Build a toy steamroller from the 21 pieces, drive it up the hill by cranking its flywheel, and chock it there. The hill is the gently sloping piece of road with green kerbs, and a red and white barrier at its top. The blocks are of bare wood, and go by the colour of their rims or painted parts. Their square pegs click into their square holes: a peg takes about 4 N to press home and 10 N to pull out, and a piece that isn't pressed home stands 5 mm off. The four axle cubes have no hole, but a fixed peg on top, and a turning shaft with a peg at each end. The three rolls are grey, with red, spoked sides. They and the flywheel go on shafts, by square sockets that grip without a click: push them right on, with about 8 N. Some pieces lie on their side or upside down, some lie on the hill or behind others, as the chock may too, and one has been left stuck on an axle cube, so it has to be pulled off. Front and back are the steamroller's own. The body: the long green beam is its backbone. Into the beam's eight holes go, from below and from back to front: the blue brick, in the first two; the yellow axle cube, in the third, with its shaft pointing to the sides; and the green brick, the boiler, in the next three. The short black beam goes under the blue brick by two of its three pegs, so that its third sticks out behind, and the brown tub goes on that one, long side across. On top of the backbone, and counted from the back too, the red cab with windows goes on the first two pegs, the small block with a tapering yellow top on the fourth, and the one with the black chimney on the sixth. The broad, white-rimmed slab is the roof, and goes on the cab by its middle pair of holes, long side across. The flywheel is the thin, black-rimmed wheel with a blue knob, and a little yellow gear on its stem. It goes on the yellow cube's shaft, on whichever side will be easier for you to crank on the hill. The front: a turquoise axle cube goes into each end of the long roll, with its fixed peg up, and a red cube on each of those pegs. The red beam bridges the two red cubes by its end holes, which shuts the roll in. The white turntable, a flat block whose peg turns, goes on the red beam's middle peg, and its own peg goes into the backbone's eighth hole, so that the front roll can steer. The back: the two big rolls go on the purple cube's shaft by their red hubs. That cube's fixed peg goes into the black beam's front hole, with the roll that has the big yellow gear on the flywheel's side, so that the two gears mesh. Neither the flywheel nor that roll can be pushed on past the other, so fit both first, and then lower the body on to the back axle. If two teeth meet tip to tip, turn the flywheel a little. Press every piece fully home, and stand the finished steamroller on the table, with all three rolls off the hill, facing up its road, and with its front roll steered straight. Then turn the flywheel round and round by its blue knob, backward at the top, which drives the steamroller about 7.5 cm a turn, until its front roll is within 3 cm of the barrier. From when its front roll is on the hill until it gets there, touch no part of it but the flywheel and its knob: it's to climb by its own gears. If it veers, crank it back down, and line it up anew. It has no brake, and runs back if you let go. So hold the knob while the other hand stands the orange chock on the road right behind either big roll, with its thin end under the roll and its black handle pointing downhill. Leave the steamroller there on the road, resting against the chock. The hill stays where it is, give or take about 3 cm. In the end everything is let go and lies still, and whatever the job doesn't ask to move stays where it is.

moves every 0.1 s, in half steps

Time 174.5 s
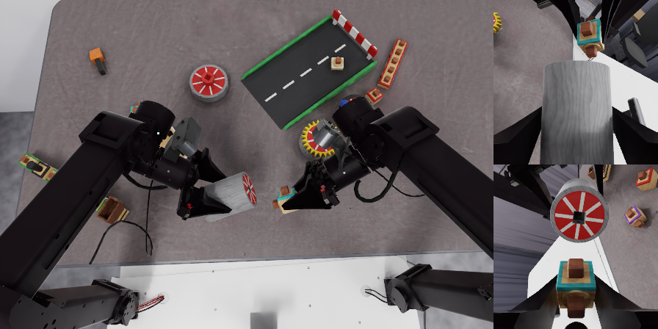C573 R516639277419541457512582556031 L492644279582548470505441419068

R487476484486494514490 L498474453464482491490
R494486490491498510490 L499476466471486492490
R500490494494500507490 L502478484485492491490
R500492494495500504490 L503478497495496489490
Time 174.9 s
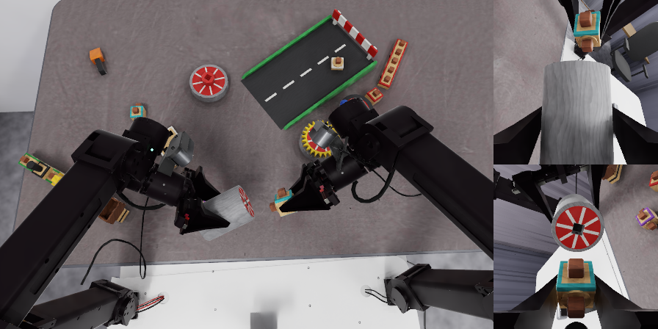C573 R515638276419537455508584554031 L491643273584544469511430430068

R500490494495500504490 L504480500500498489490
R498490494495500504490 L505480502500500489490
R498492496 L505480502503500490490
R501496497 L505480502503500490490
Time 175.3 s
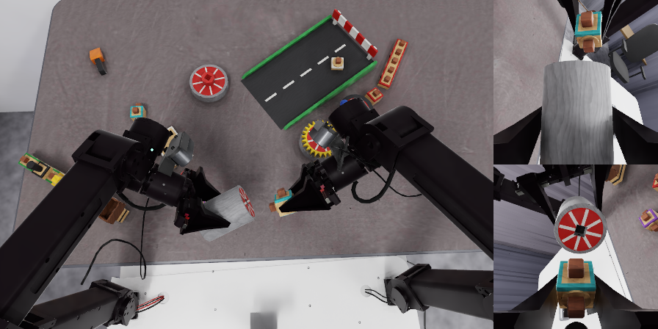C573 R515637276418535455507585553031 L491642273585543469510429431068

L503482503503500492490
L501490502
L500496500
hold
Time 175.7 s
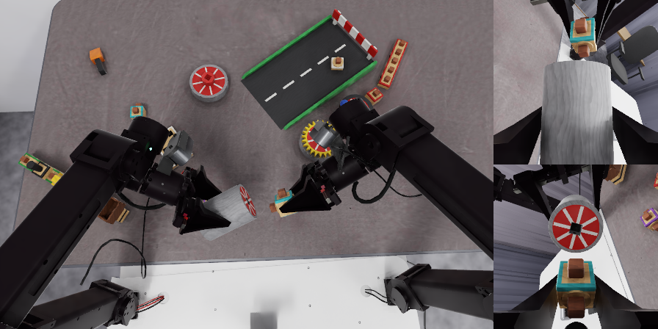C573 R515637276418535454507585552031 L491640273586541469508429430068

hold
R489484509497496493490 L487496494510498498490
R479468517496494484490 L475492491521498498490
R473462518495494476490 L477490490528500499490
